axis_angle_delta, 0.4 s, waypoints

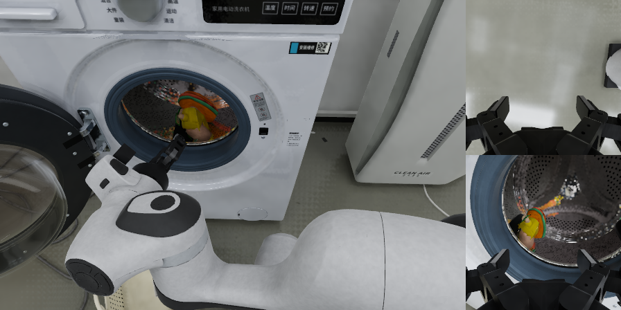R 177 -562 464, -26 -90 -36, -72 -7 69, 85. L 322 250 323, -3 -1 -100, -100 -1 3, 85. Camera 107 -134 953, -11 -62 -78, -98 18 0

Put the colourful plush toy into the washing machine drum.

right position: -1.2 0.9 0.2; rotation: -0.85 0.10 -0.52 1.7; gripper: 8.5
left position: 0.0 0.0 0.0
